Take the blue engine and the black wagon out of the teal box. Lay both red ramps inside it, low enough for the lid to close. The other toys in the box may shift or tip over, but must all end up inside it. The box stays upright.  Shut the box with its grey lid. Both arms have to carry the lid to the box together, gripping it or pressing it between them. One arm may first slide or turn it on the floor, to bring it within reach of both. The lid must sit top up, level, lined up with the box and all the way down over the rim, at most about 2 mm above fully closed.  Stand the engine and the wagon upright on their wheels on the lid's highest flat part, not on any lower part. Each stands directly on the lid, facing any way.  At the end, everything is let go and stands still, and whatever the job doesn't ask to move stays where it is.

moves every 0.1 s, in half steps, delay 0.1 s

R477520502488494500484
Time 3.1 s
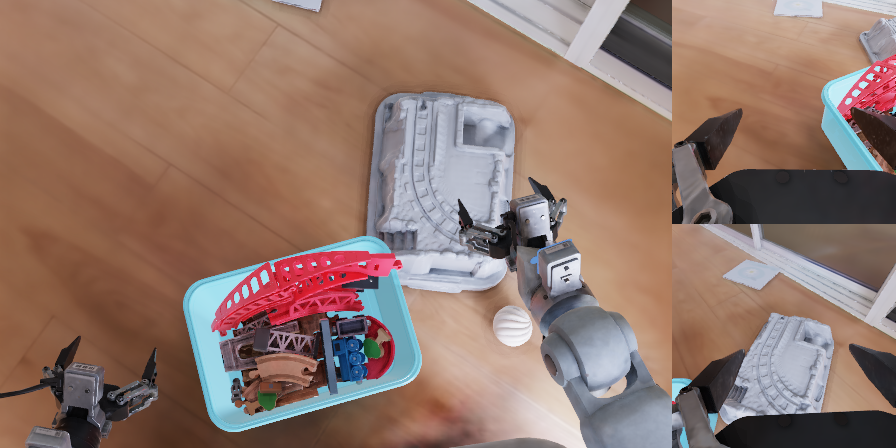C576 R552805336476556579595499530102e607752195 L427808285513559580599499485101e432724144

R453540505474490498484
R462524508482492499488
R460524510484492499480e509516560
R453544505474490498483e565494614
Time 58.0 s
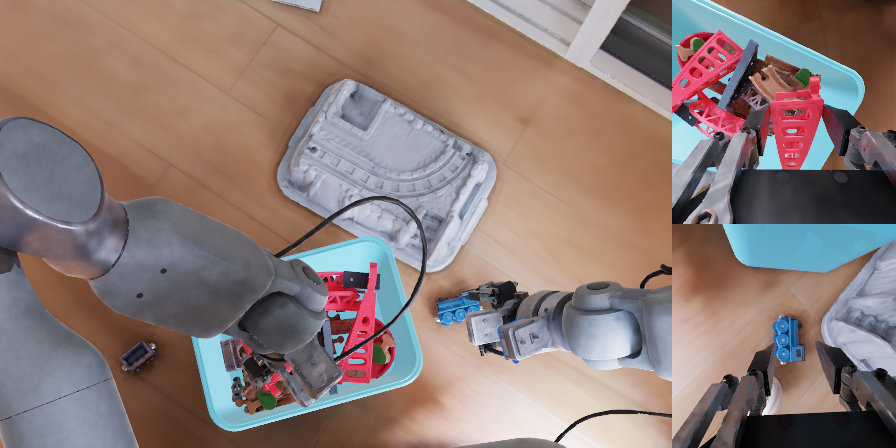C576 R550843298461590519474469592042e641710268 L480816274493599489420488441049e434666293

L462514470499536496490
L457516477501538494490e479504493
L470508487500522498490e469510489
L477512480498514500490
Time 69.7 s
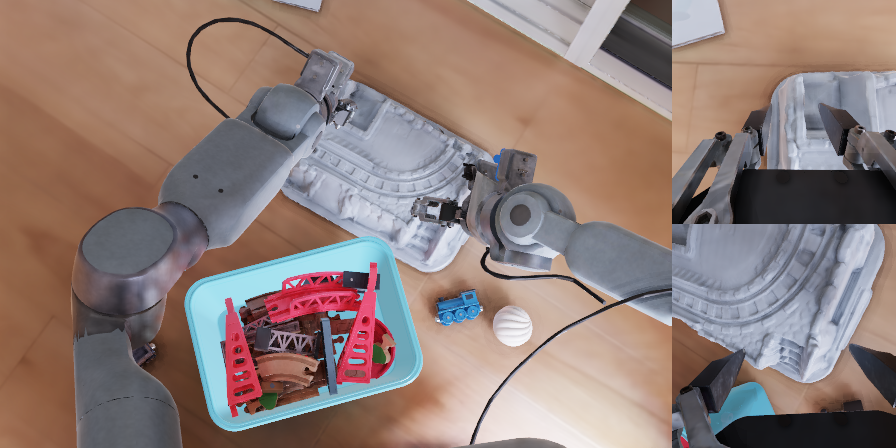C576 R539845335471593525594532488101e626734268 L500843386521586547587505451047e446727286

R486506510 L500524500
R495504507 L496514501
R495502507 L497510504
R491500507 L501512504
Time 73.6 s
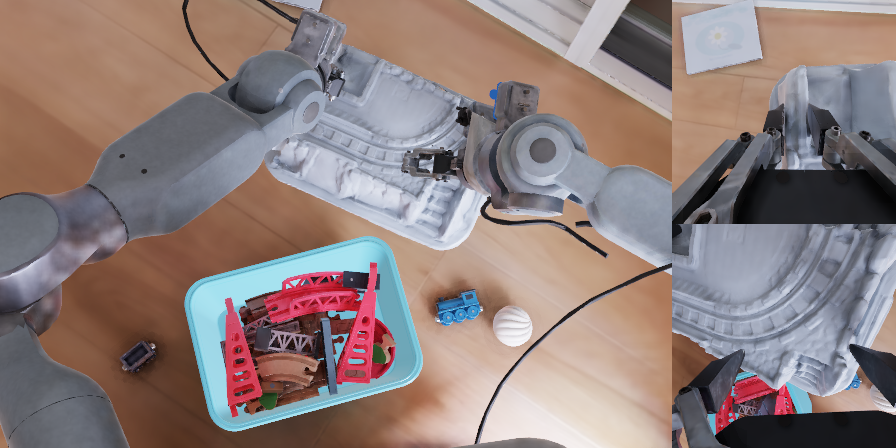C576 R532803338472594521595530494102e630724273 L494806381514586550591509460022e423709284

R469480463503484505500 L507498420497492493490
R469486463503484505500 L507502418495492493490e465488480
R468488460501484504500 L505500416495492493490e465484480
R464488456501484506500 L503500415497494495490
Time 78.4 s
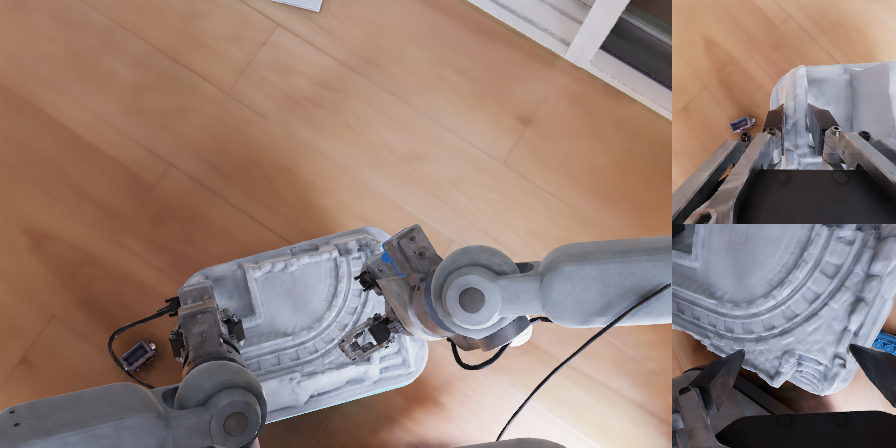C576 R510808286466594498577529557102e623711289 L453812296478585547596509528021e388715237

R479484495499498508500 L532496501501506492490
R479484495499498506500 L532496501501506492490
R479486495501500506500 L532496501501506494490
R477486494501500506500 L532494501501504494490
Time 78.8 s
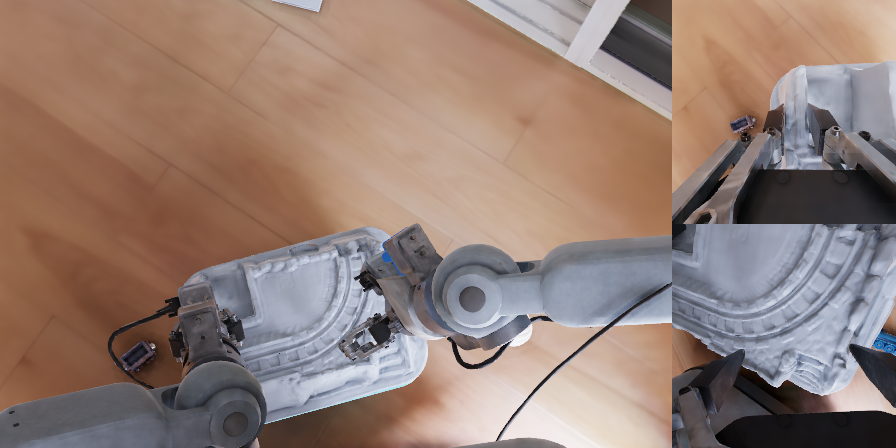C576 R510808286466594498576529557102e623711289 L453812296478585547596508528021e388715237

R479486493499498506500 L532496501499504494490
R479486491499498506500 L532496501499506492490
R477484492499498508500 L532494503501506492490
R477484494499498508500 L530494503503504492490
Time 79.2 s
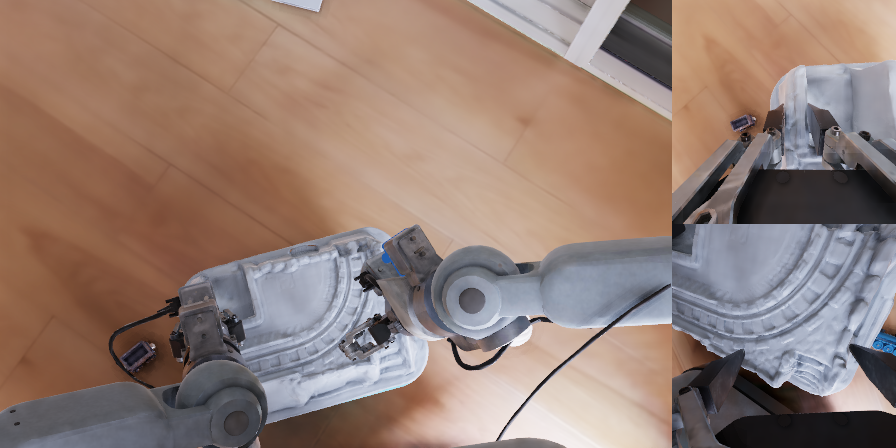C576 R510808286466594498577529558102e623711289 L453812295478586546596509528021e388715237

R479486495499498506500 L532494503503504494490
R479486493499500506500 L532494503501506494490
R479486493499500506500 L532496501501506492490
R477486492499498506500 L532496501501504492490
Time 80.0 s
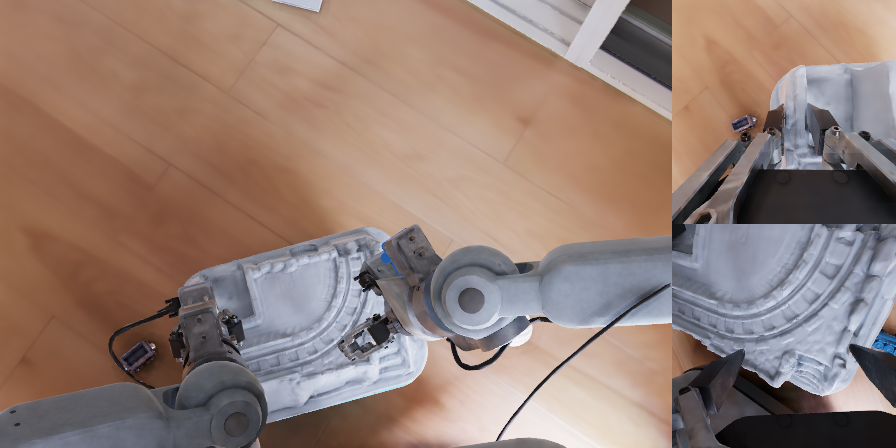C576 R510808286466594498577529557102e623711290 L453812295478586547596509528021e388715237

R479486495499498508500 L532494503501504492490
R479486495499500506500 L532494503501506492490
R479486493 L534494503501506492490
R479486495499498506500 L532494503501504494490
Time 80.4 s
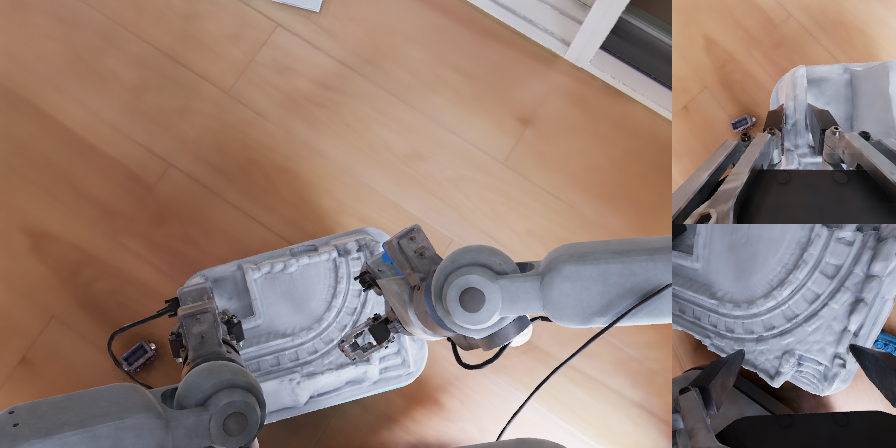C576 R510808286466594498576529557102e623711289 L453812295479586547596508528021e388715237

R479486495499498506500 L532494503501504494490
R479486495499498506500 L532494503501504492490
R479484495501500508500 L532494503501504492490
R477484494501500508500 L532494505501506492490
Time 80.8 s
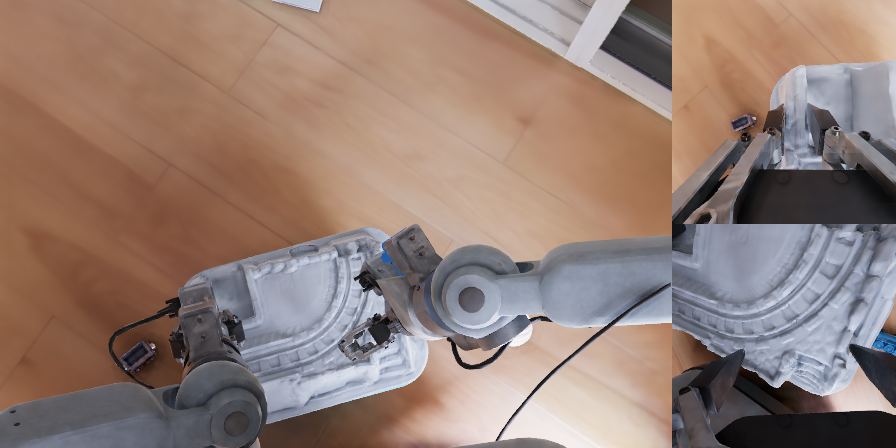C576 R510808286466594498576529558102e623711289 L453812295478586547595509529021e388715237

R477486492499498506500 L532494503501506494490
R477486492499498506500 L532494503501506494490
R479486493499498506500 L532494503501504494490
R479486493499498506500 L532494503503504492490
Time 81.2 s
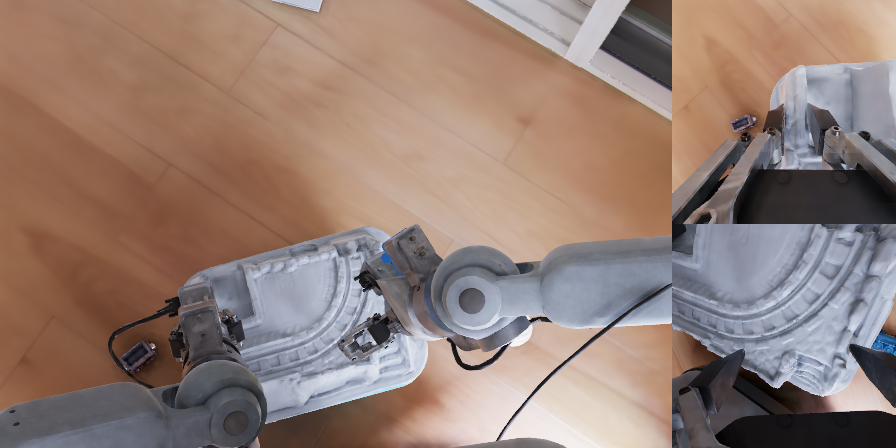C576 R510808286466594498576529558102e623711289 L453812295478586546595509528021e388715237

R479486493499498506500 L532494503503506492490
R479486493499498506500 L532496503501506492490
R479486493499500506500 L532496501501506492490
R479486493499500506500 L532494501501504494490
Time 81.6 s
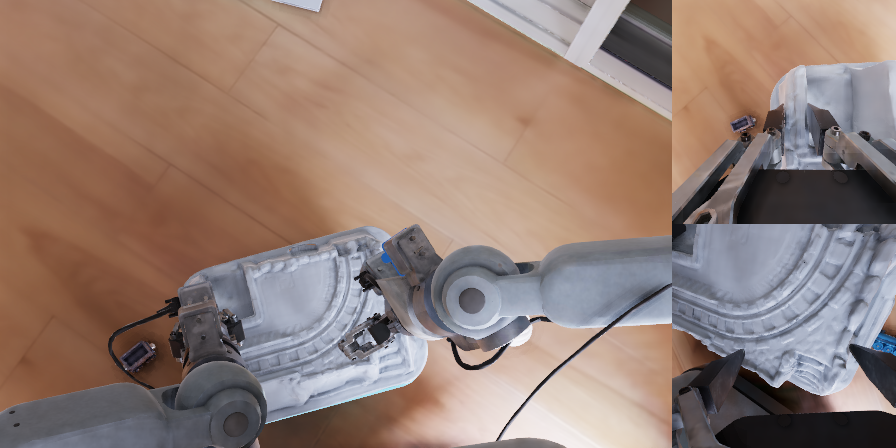C576 R510808286466594498576529558102e623711289 L453812296478586547596509528021e388715237

R477486492499498508500 L532494503501504494490
R477486492499498508500 L532494501501504492490
R477490490497500506500 L532502503499506492490
R476494488495502505500 L532506503497508491490
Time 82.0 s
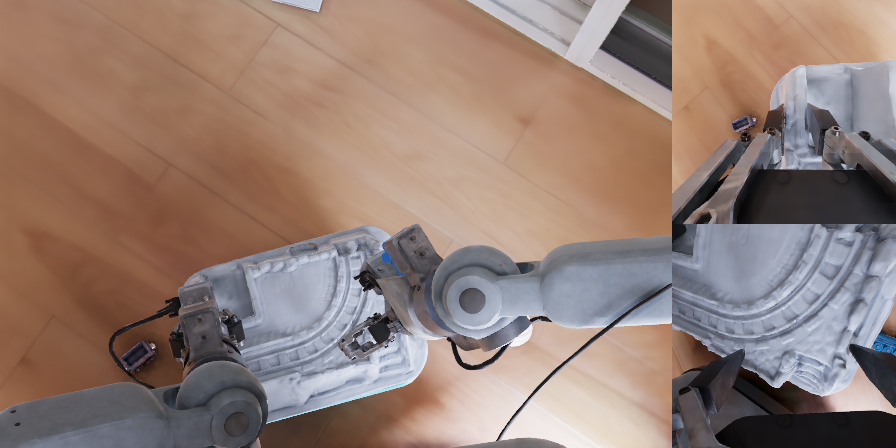C576 R510808286466594498577529557102e623711289 L453812295478586547595509528021e388715237

R475496490495502505500 L530506505497508491490
R475496492497502506500 L529506507499508492490
R475498492497502506500e486492514 L529506507499508492490
R475496492497500506500e487488516 L530504505499508492490
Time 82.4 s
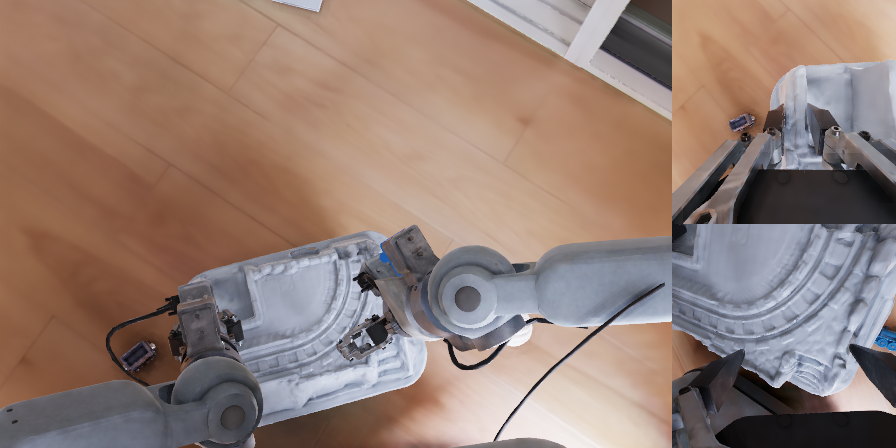C576 R509810285466594497578530555102e622712290 L453814295480587545596509526021e388715237

R479496495499500506500 L532506505501506492490
R479500495499500506500 L532508503501504494490
R479498493499498506500 L532506501501504494490
R477498492499498508500 L530506501501504494490
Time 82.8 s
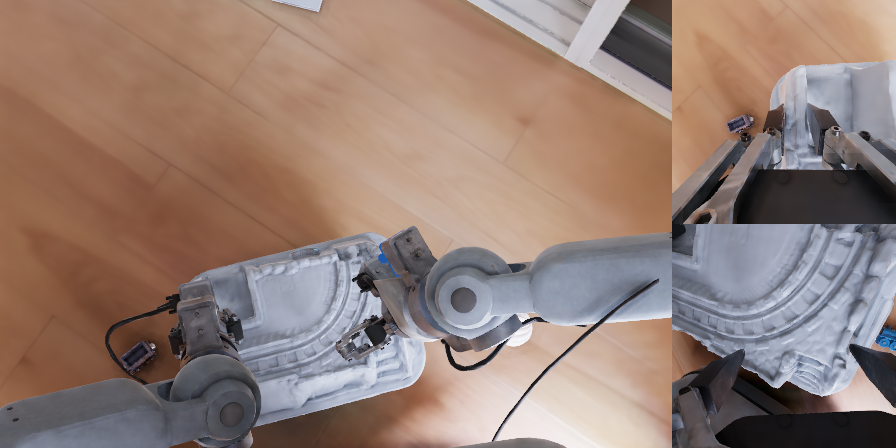C576 R509812285467594497578530555102e621711292 L453816296480587545596508525021e388715237

R477498492499498508500 L532508501501506494490
R479498491497500506500e490494513 L534510501501506492490
R479498491499500506500e488492514 L532508501501504492490
R479498495499498506500 L533510499499504492490
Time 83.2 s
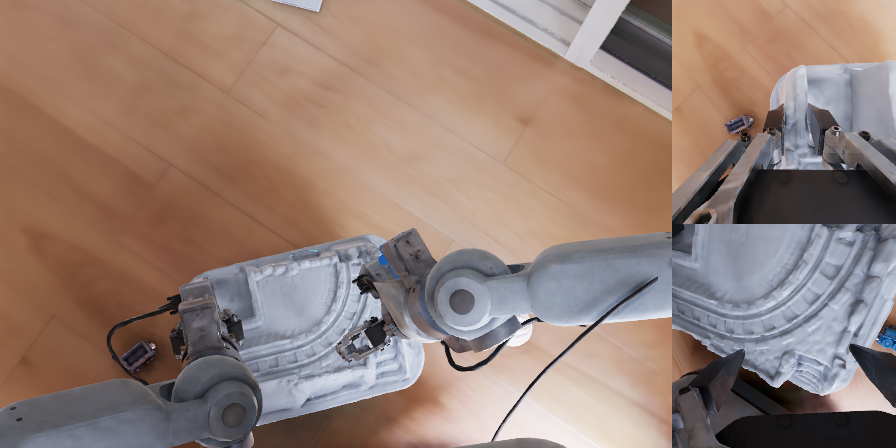C576 R509814285466594497578530554102e620711292 L453818296480587545596509525021e389716238

R500500500500500500500 L500500500500500500490
R500500500 L500500500
hold
hold
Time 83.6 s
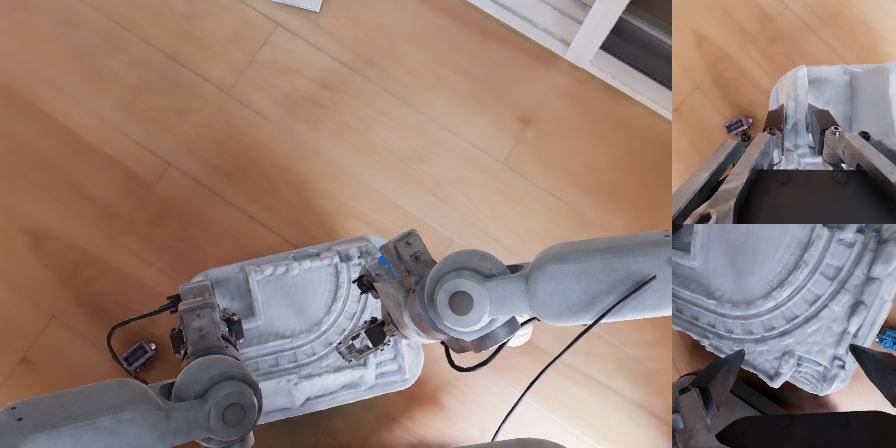C576 R509814285466594497578530554102e620710293 L453818297480587546596508526021e389716238

hold
R512496502 L502500498500500500523
R527492506 L502500498500500500523
R552492514501506496500 L502500500500500500520
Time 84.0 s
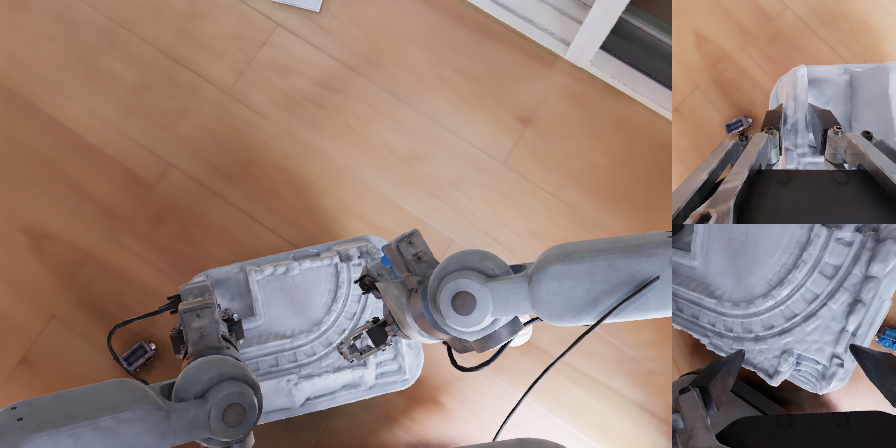C576 R511814286466594497578530554102e621709292 L453818297480587546596508526031e389716238

R566492518503512494500 L500500502500500500507
R549494512503510496500
R549494512503512496500 L500484498
R560494516503516494500 L501466496
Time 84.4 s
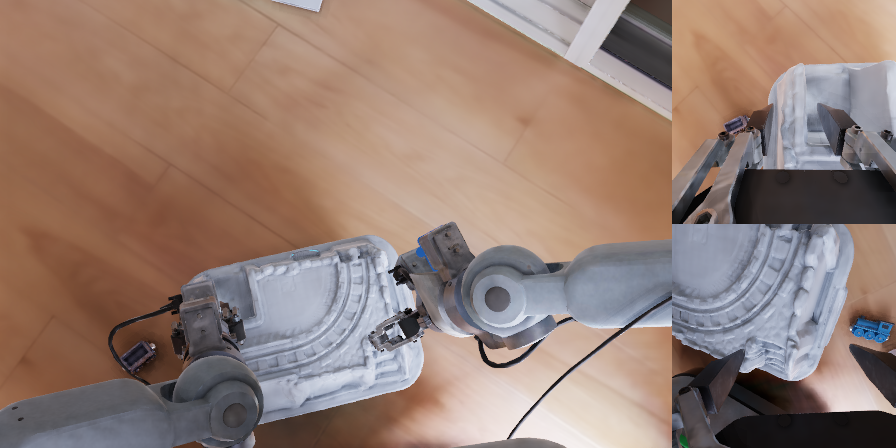C576 R521813289469595500583527549102e629705287 L453817296480587545596508525044e389716238

R572496519503518492500 L505456497
R543496511503510496500 L504470499
R543496511501512494500 L498474498
R558496515501516492500 L491470494
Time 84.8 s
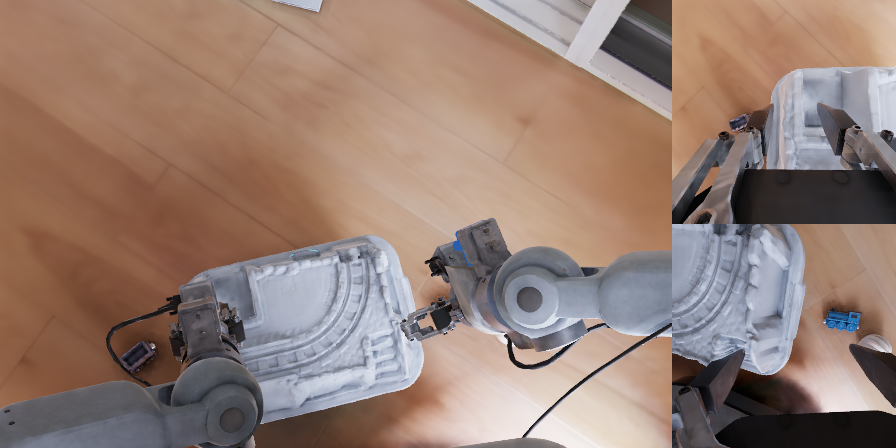C576 R533812292473596505588523541102e636701280 L454811295481587545596508525044e387713236

R570498521503518492500 L490464496
R559510522501516492500 L467480493
R551522522498514489500 L439496490
R541524523496512489500 L435504488
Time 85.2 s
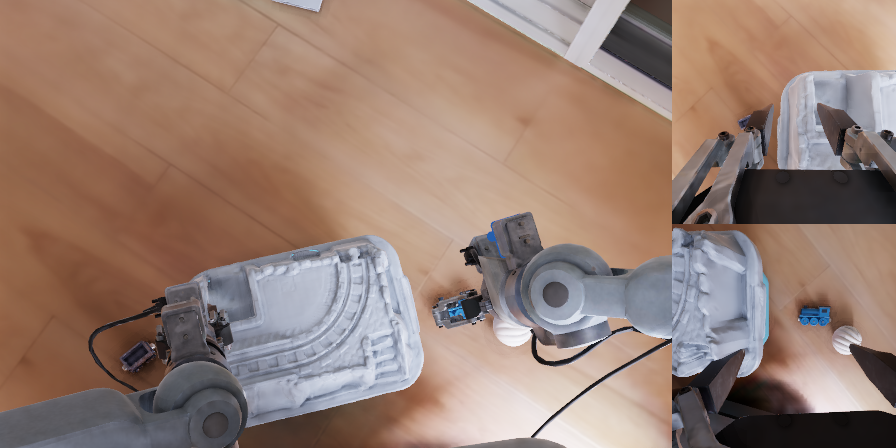C576 R544813296479598508593517531102e640698276 L449807293481587546596508525044e384708231

R527540524492506489493 L439510488500502500500
R512558526486504488493 L435516488500506500500
R512554528488504488494 L433516487
R508558528488502488492 L451518488502506500500
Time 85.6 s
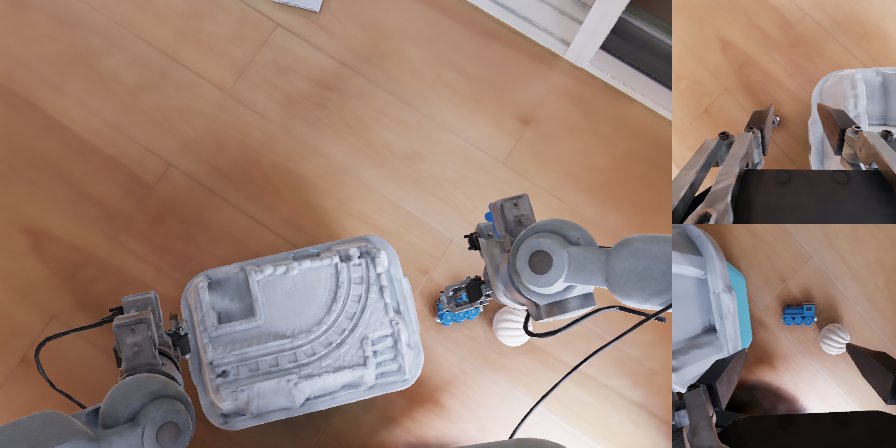C576 R549822300488599502596512526096e635701281 L437809291483587546597507523044e380699220

R498566524484500487493 L463522490502512498500
R496572526484500485495 L458528483500514502500
R503544521491500491500 L471516491500508502500
R503546519489500490494 L477518490500510500500
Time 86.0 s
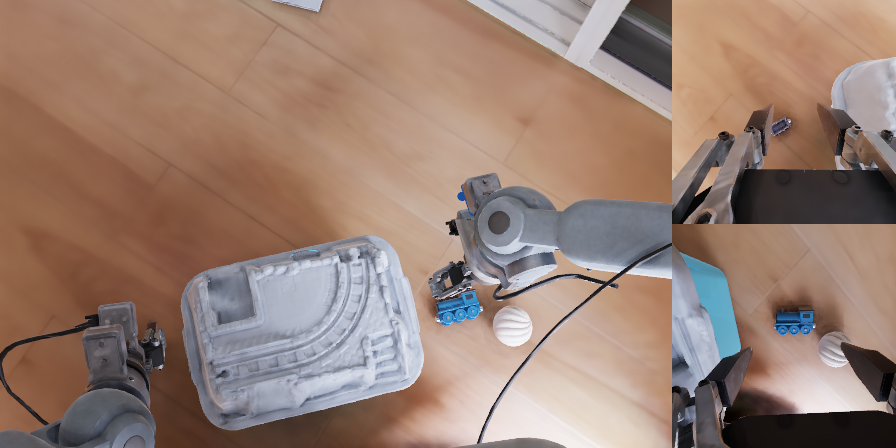C576 R547833304496600492596506526089e623708290 L430812290487586549599506515044e379693213

R497560518484500487494 L481522491500516498500
R496572526484500487495 L468530485500516500500
R507546521491502491500 L479518491500510502500
R510518512497502495500e473490520 L478524488500516500500
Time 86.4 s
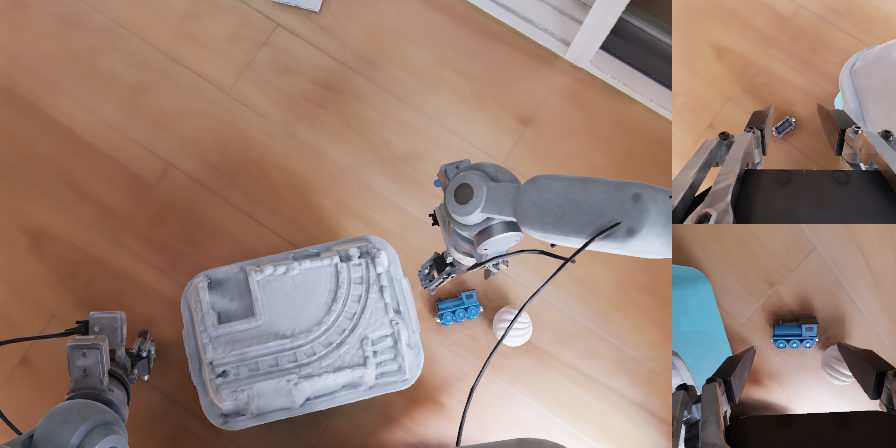C576 R546844307503598482596502527083e612714296 L427816288494586551600505504044e378690210

R504504501e483478520 L481532489502528498500
R503500505 L465546478502530500500
R504500503 L473546481502532498500
L473546481502534498500
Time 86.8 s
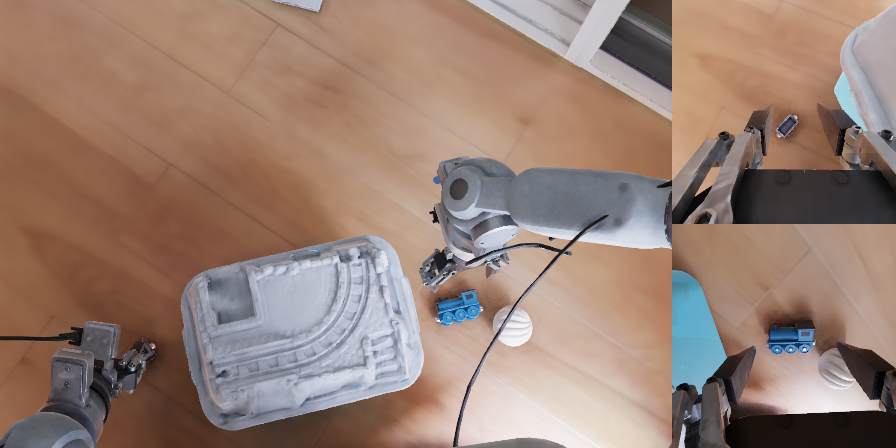C576 R546845308504598481596502527083e609712299 L426822287507584553599502484044e378688208

Re487478516 L472544483502534500500
Re483474520 L472546483502534500500
R501498504 L476546486502534498500
L472546483502534498500
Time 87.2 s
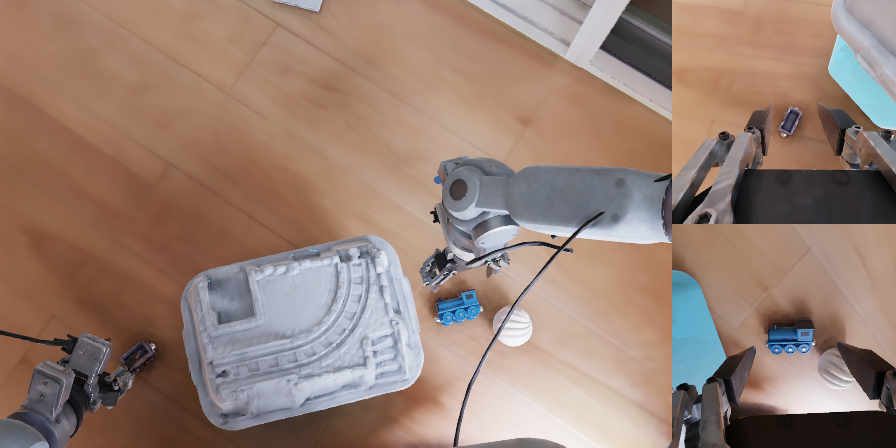C576 R547846308504598481596501526083e607710301 L424830284523583551591500458044e378690209

L472546483502534498500e503528509
Re485480516 L472544485502530500500e505532509
Re483478518 L473536490504524501500
R503500505 L481528493502520500500
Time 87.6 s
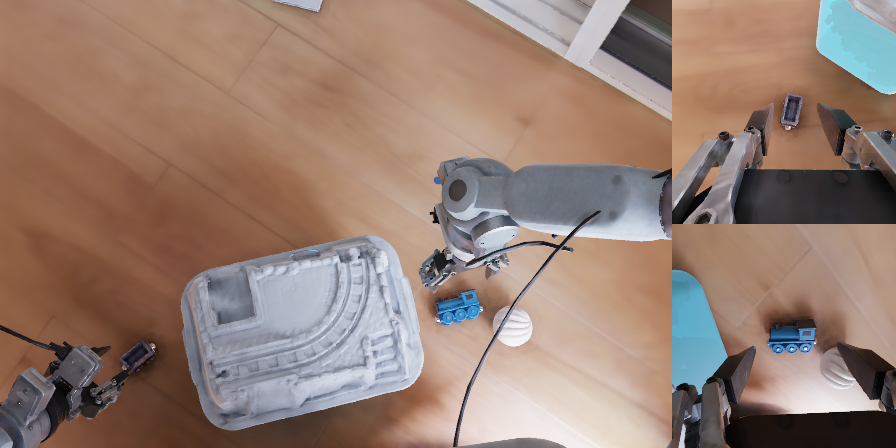C576 R547846308504598480597502526083e606708302 L421838281537581546578500438044e379695212

L485518496500510502500
L488514496502510500500
L493514495502512498500
Re486482512 L487518492500512500500
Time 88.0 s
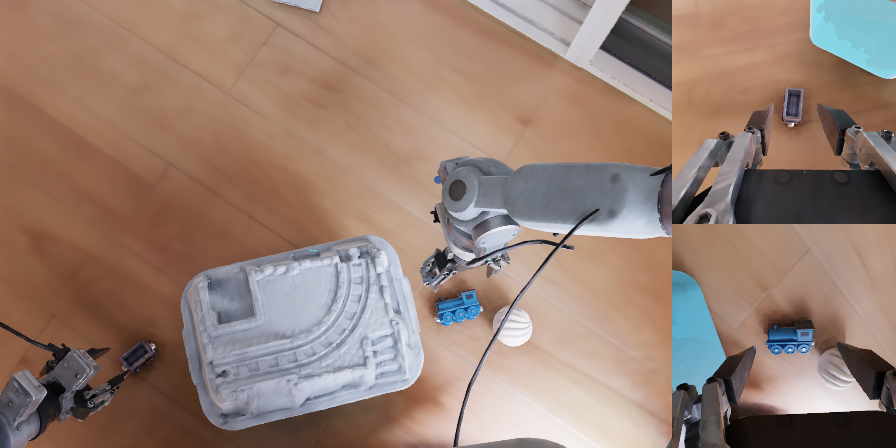C576 R547846308504598480596501526083e605707303 L420841280542580543571500430044e379698214

Re484482514 L489518492500512502500
R502498502 L489516494500512500500
L491514494500510500500
L488510498
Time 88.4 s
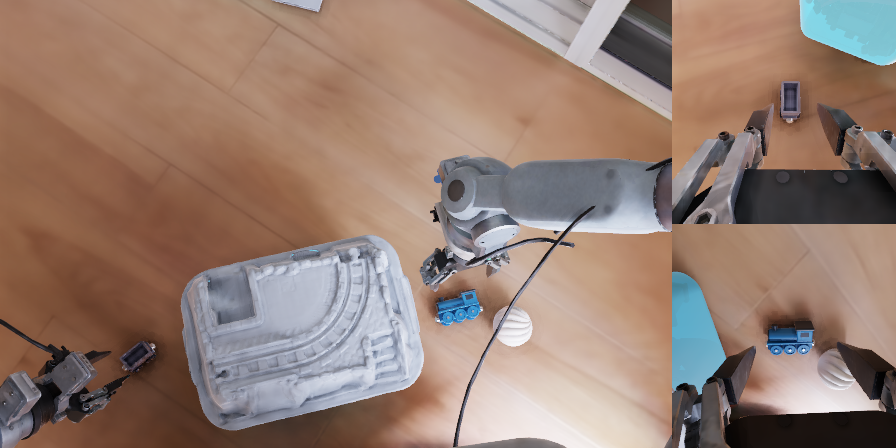C576 R547846308504598481596501526083e604705304 L419844279547579540565500424044e380701216

L496504499
hold
hold
hold
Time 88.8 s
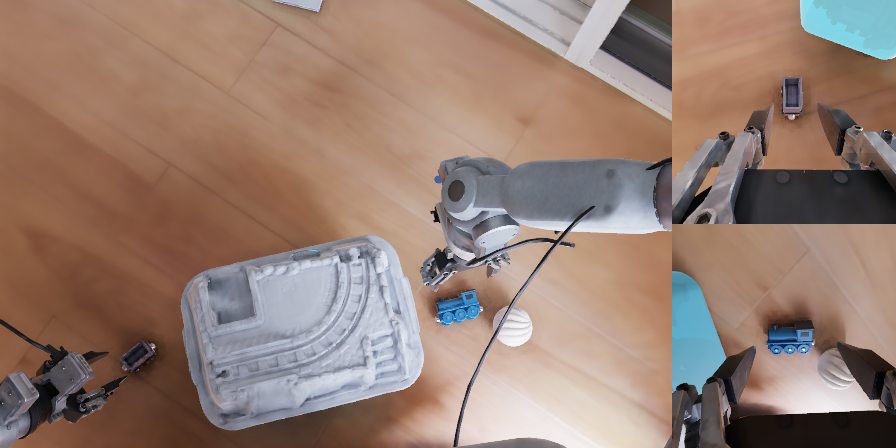C576 R547846308504598481597501526083e603705304 L418845279547579539564500423044e380702217

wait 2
R499522494492502497500 L505516507
R498544486485504496500 L514528514502502500500
R504536490488502496500 L513520510
R507532497493502495500 L505518505
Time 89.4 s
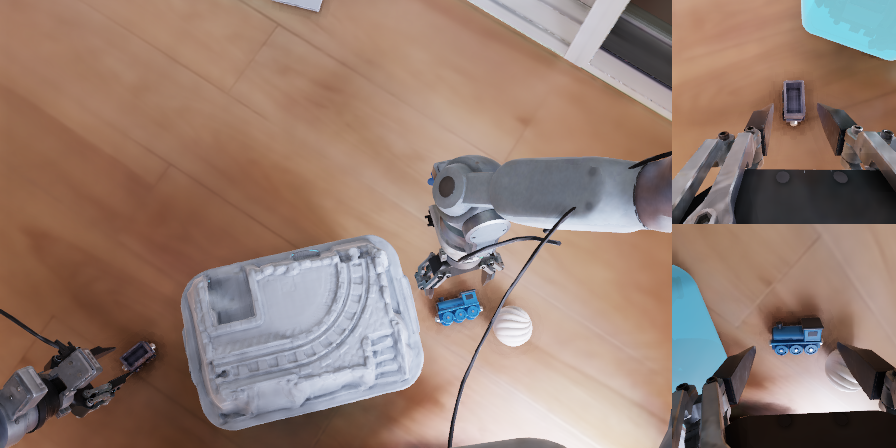C576 R546850306505596474597502525083e599709305 L421848281547579539563501423044e381705219

R503534494492502497500 L505522507
R502530490494502497500 L509518506
R509526493 L505514505
R505524493 L503514505
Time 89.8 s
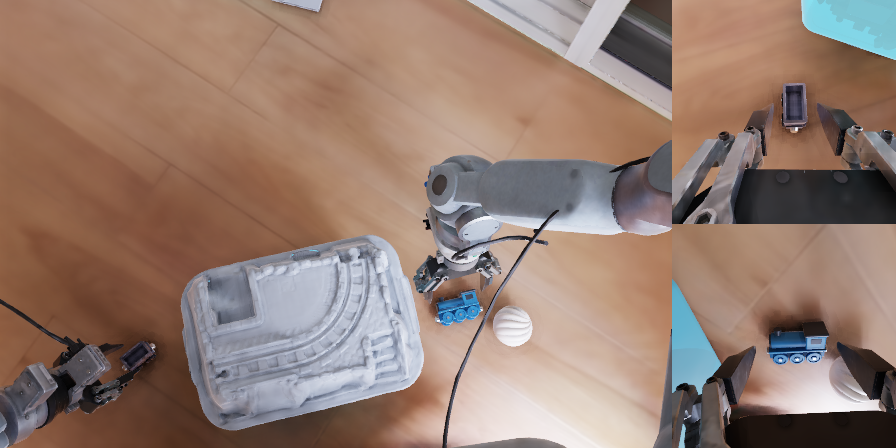C576 R546856305506595470597501524083e595713305 L422851283547579539563501422044e382708221

R505522493 L507514505
R505514497 L502510500
R504512499 L502508500
R505514497 L502510502
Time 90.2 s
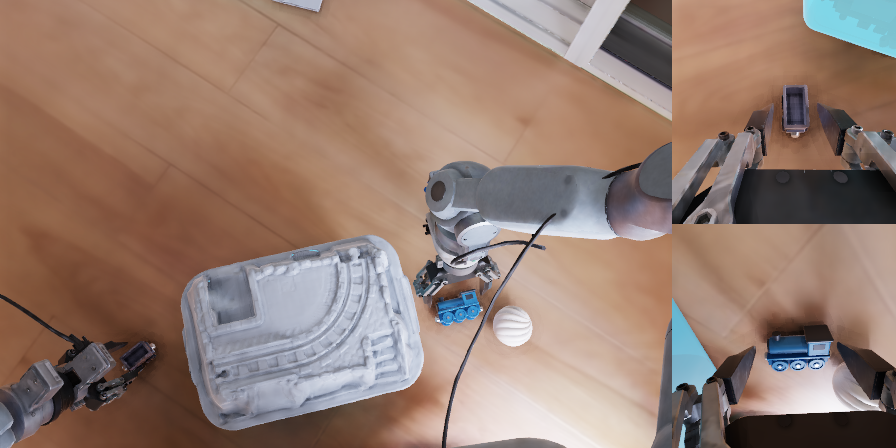C576 R546859304507595470597501524083e593716304 L423854283547579539563501422044e383710222

R505516495e488504502 L506510503
R505516495e485502504 L504510503
R504512499 L502508502
R504506503 L500506500
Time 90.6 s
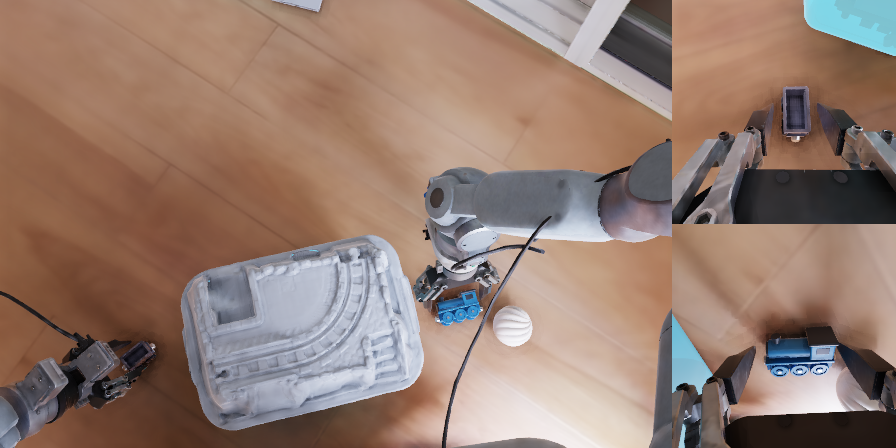C576 R546861302507595470597501524083e592716304 L424855284547579539563501422044e384711223

R504504501
R504502499498500500466 L498500500500498500465
R504502499498500500466 L500500500500498500465
R502502498500500500475 L500500498500500500475
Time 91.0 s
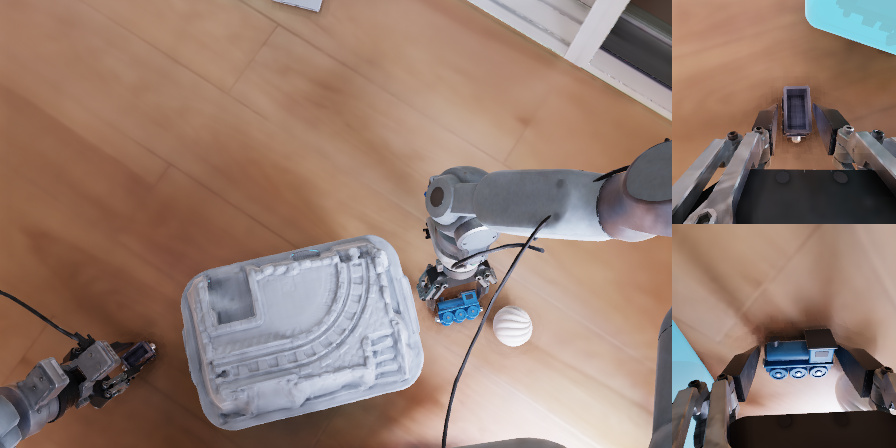C576 R547862303507595470597501524069e591716304 L424856284547579539563501423029e384712223

R502502498500500500485 L500500498500500500487
R502502498500500500485 L500500498500500500487
R502502498500500500485 L500500498500500500487
hold
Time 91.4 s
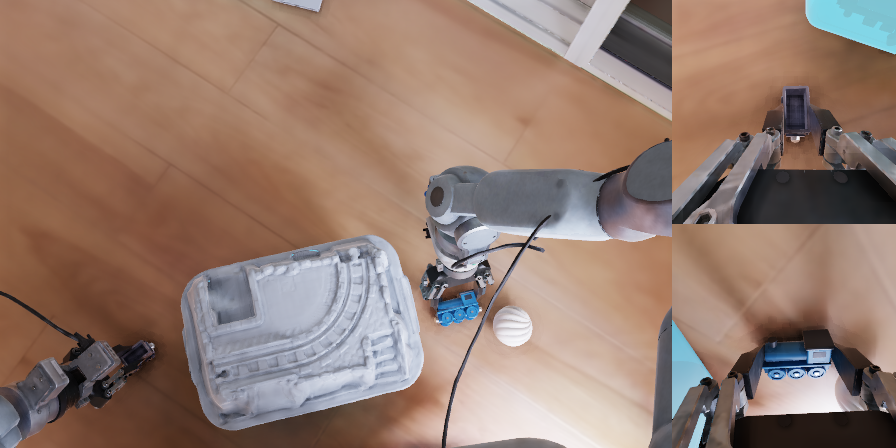C576 R547862303507595470597501524064e593715304 L424856284547579539564501423023e383710222

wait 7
R504454501514496504490 L504452501
R506406503527490510490 L506402501
R500374498530484515490 L512374514
R492372489530484515490 L524372516
R494374485528484515490 L522372514
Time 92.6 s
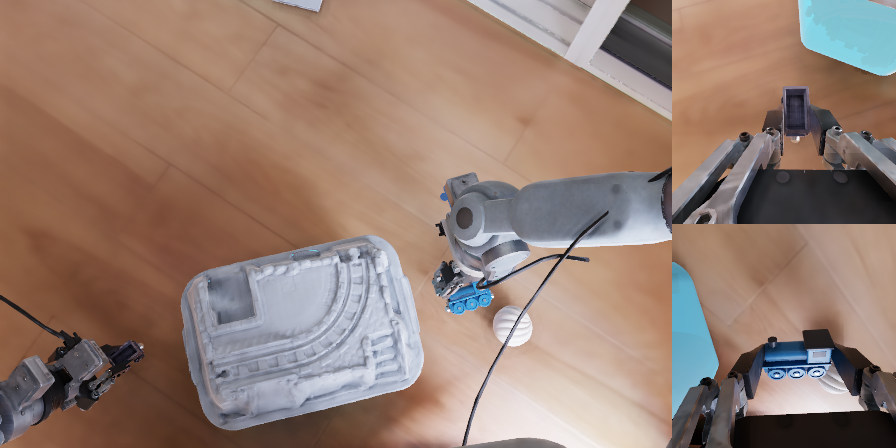C576 R549845306502599490595501531064e607702303 L423838283545580539564501423023e379697214

R494376487528484515490e599440449 L519374511
R495382491530484515490e597454436 L520374513
R489386490530486517490 L520374513
R481406489525482518490 L530388517502496498490
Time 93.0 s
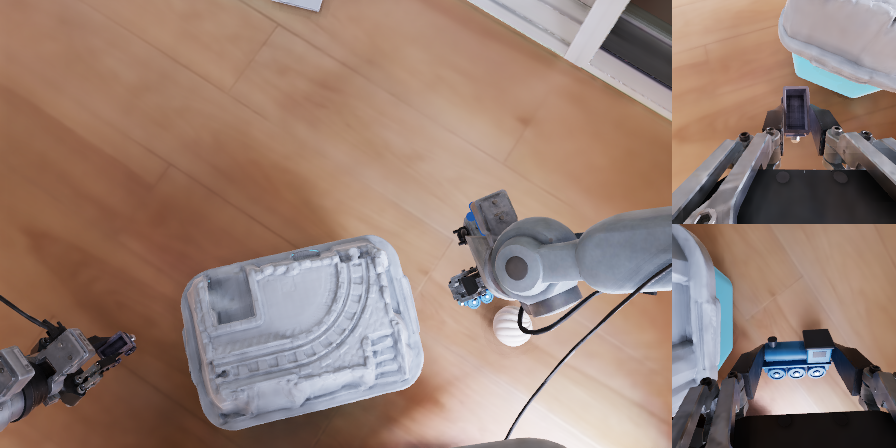C576 R550821306493599512591502541064e626690293 L425814283546580538564500423023e379682201

R478426486524478518490 L540402518502492498490
R476448486520480517490 L562430518503486496490
R474460486516482517490e540496450 L569454523504480499490e502480498
R481474489510486512490e530502462 L563472514502486498490e499488508
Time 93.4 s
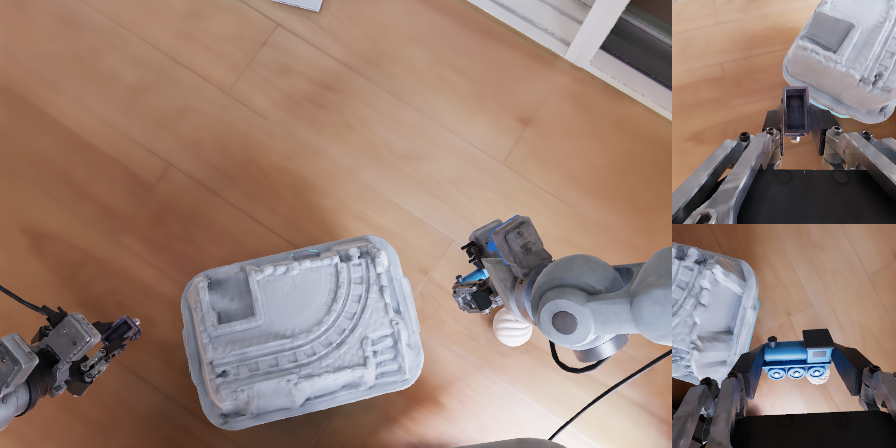C576 R545807304478594527584504555064e637684283 L432798287541580544571502430023e380674193

R484484487508486511490 L566488508500484498490
R479484491510484512490 L567498515500478498490
R481484489510484512490 L587498512499478496490
R487490494507490507490 L556498505498488498490
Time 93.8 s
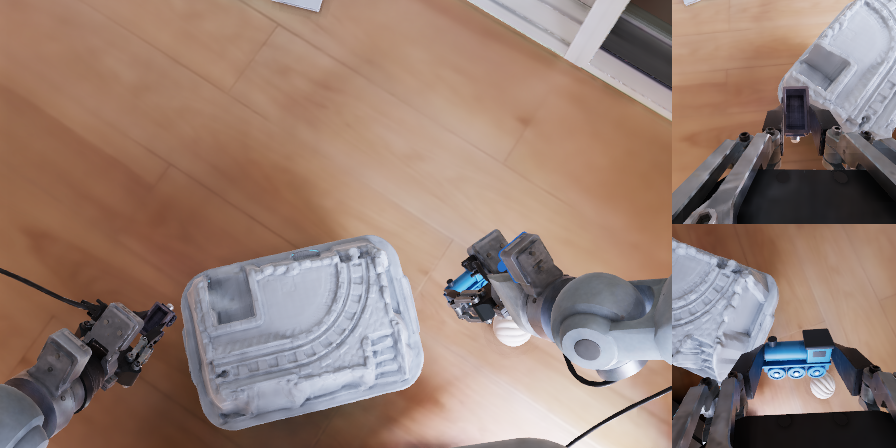C576 R541803303466589531576507564064e641684276 L444796290534580550581502441023e380676196

R489494494507492507490 L558498505501488496490
R479490495510486512490 L559504513500478500490
R480492487508484513490 L586500509499478496490
R491494494505490507490 L558498505501488496490
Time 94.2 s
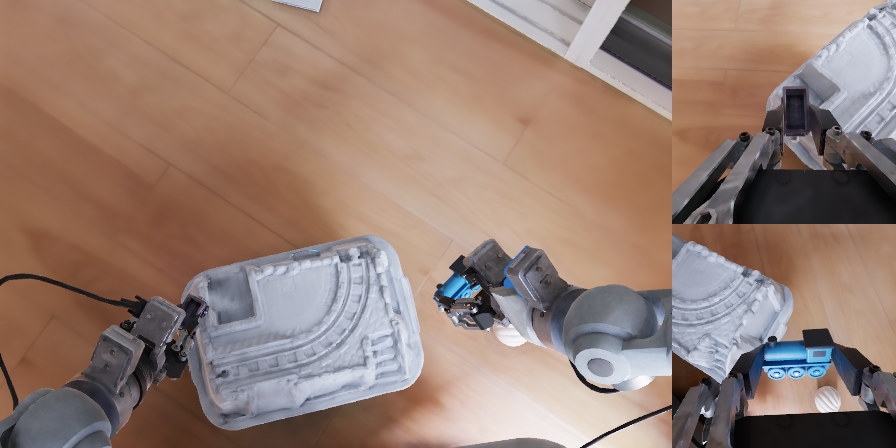C576 R537801301456584533569508572064e643684273 L455796293527579555588502453023e378684203

R490498496507490507490 L554500504500488498490
R480494497510484512490 L559504513500478500490
R481498491508484511490 L585500511499478496490
R490500496505492507490 L554500506498488498490
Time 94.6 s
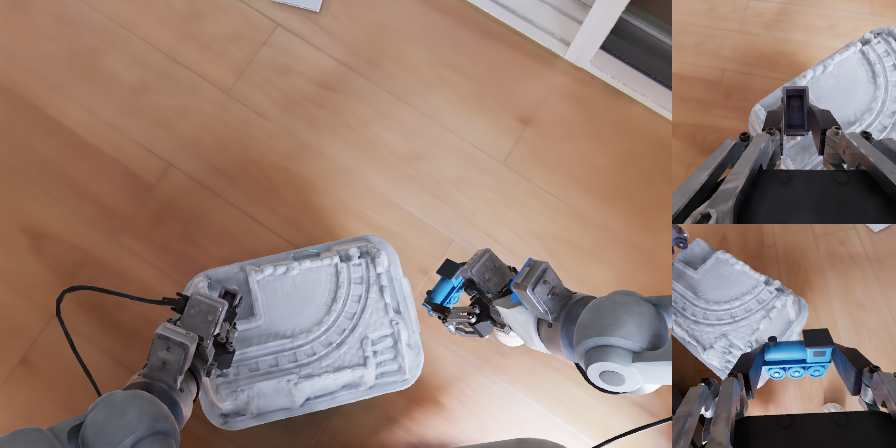C576 R533800300446578532560509579064e645684271 L466797295519579558594502466023e379697213

R485500496507488509490 L551502510500488498490e523576532
R473496494512478514490 L554508515500478500490e538604544
R483500493510484512490e503510494 L556508507499484496490
R479500493510482514490e500514498 L529516507500492498490
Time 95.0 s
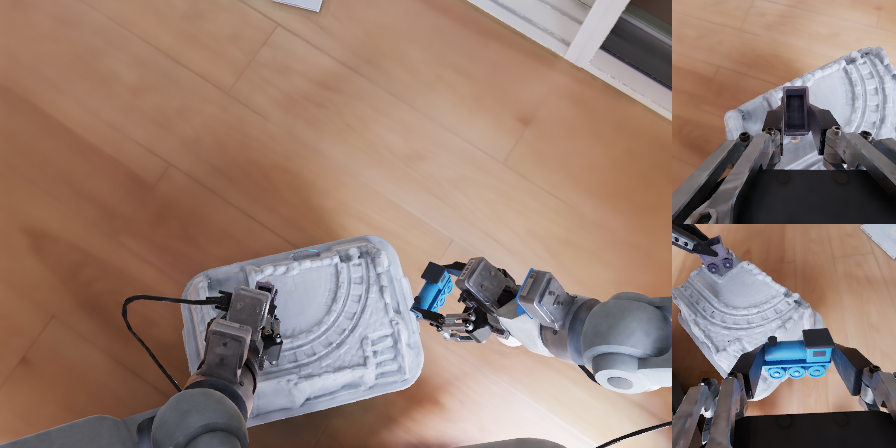C576 R528799298436571530550508586064e645685271 L477797297513579560597501478023e384714222

R467496491513476518490 L511528508
R482500499509486509490 L506522503
R486502498507488507490 L498522500
R477496494510482512490 L498522502
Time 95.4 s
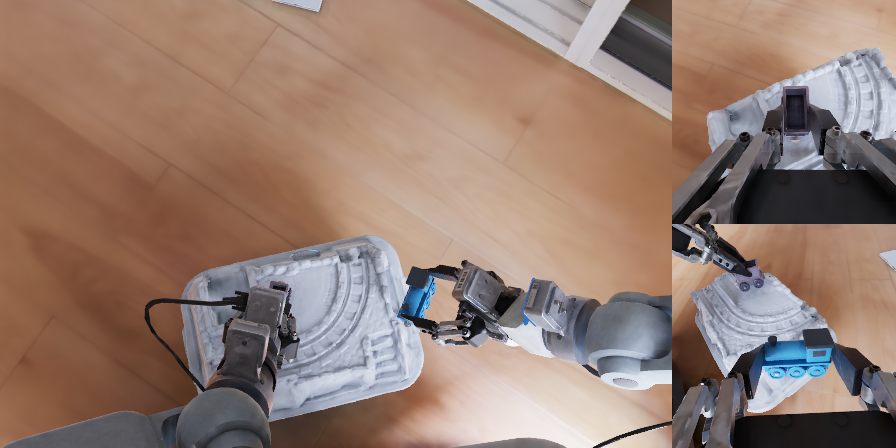C576 R523798296426562526538506592064e644687272 L480801298511579560598501480023e388720225

R479500495510484512490 L500524500
R492504499505492505490 L500514502
R492502499503492505490 L500508500
R488498498507490507490
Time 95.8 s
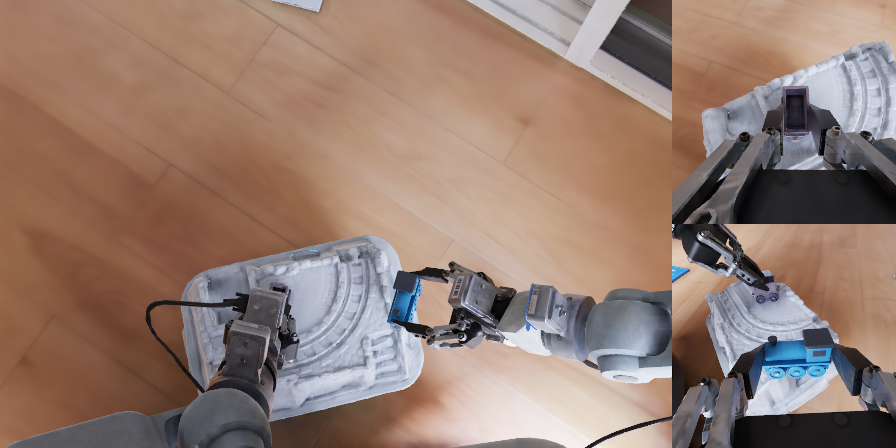C576 R519797295420556522528503596064e642689275 L480804298511579560598501480023e388721225

R488500498507490507490
R488500498505490507490
R486498500505490507490
R490498500505492505490
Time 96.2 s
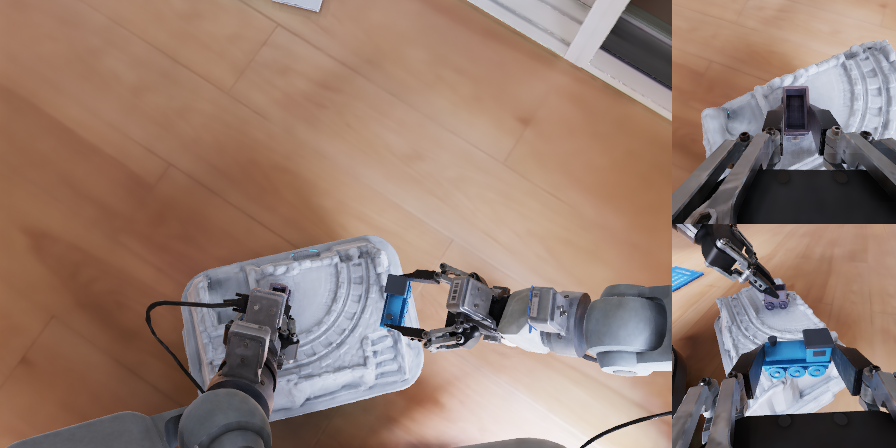C576 R517797293415550518521501598064e641691277 L480804298511579560598501480023e388721225

R496500501 L500500502500498500520
L500500502500498500520
L500500500500500500517
L498500500500500500506
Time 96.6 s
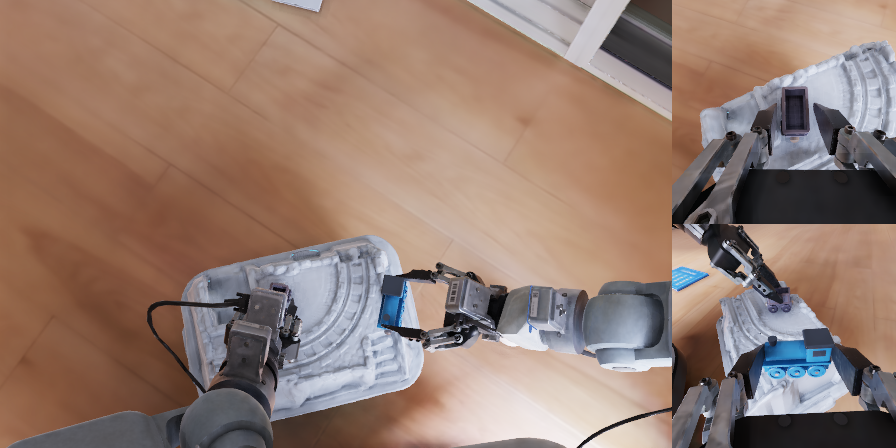C576 R516797293414549516518500598064e640691278 L480804298511579560598501481039e388721226

hold
hold
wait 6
R473502506501500504490 L499474494
R446502512502500511490 L496450485
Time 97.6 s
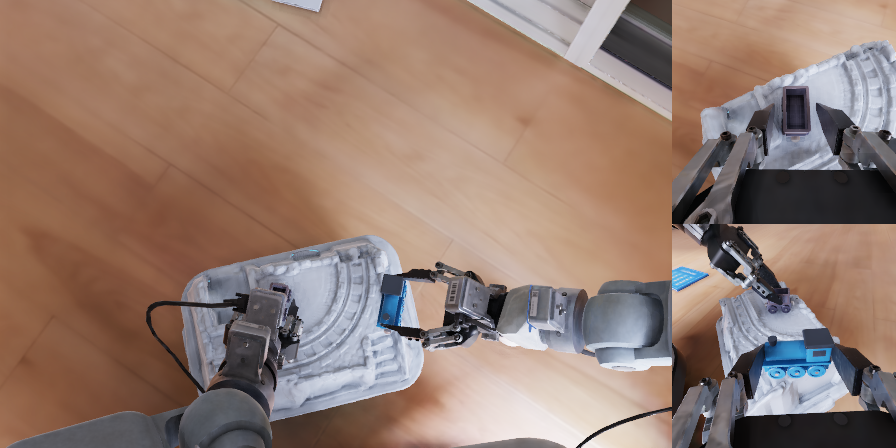C576 R515797294414548516518499598064e639692279 L479804298510579560598502481042e388720225

R433504512502500512490 L485444481
R437508512502502511490 L469450481
R446506512502500511490 L449468480500504498500
R454506509500500510490e476542510 L442480481500506498500
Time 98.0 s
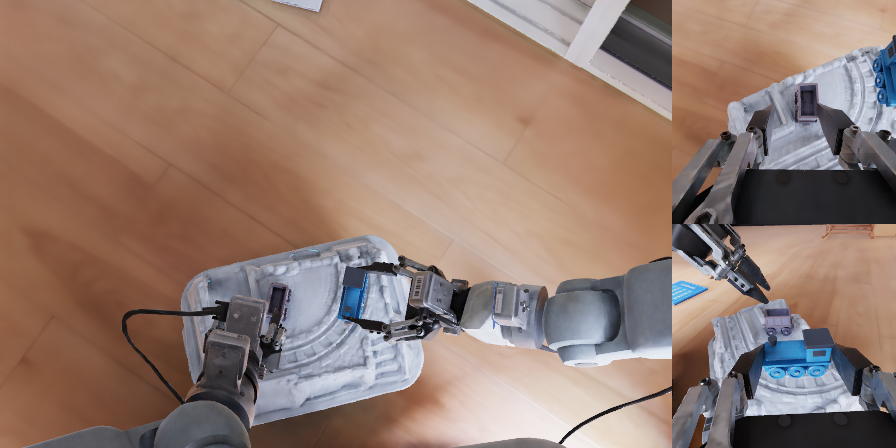C576 R502797296410540517518499598064e631699286 L474795294511579560598501480042e383711219

R462508512501502506490e483538503 L434490483
R466510509501500506490 L438490482500504500500
R468510507 L434492480
R475512506501500504490 L434492482500504500500
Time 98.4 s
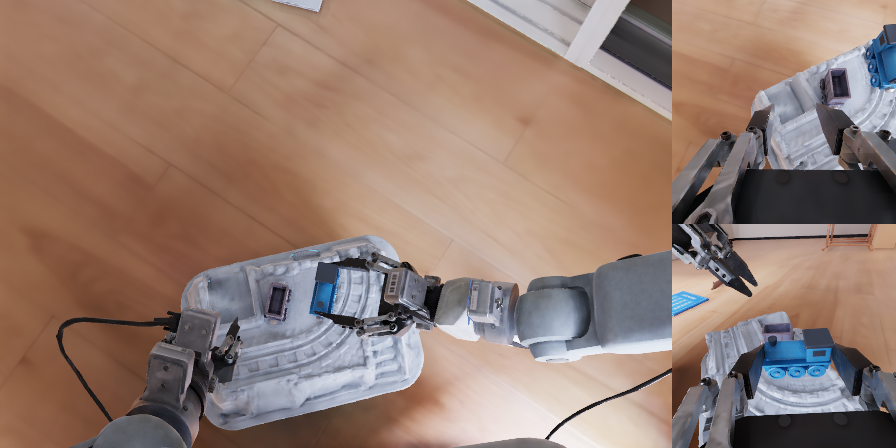C576 R493798298408535517518499598064e626706289 L461793290514579560597500477042e379692208

R485512504e493526495 L442494483
R495516503e500522490 L447498488
R499514504 L457498489
R500512502 L465500490500502502500
